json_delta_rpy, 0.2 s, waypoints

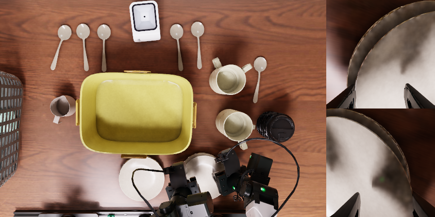R 174 -256 45, -2 33 -94, 29 -90 -32, 46. L 144 -151 41, 15 -27 -95, 29 -91 30, 46. Camera 458 -52 1018, -7 -1 -100, 1 -100 1

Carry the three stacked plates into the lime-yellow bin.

{"right": {"position": {"x": 1.6, "y": 5.3, "z": 1.8}, "rotation": {"roll": 2.6, "pitch": -1.5, "yaw": 0.0}, "grip": 0.50}, "left": {"position": {"x": -2.1, "y": 0.4, "z": 5.8}, "rotation": {"roll": -0.8, "pitch": 0.0, "yaw": 0.1}}}
